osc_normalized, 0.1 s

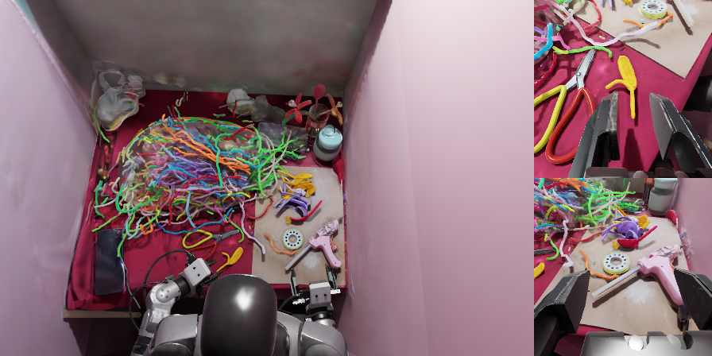R 160 -138 95, 92 18 -33, 19 -98 -1, 80. L 159 108 49, 51 -66 -55, -78 -62 1, 27. Camera 42 -20 1108, 34 1 -94, 5 -100 1

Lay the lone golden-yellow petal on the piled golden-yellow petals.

[0.000, 0.000, 0.000, 0.000, 0.000, 0.000, -1.00, 0.007, -0.016, -0.060, -0.004, -0.001, 0.002, 0.39]
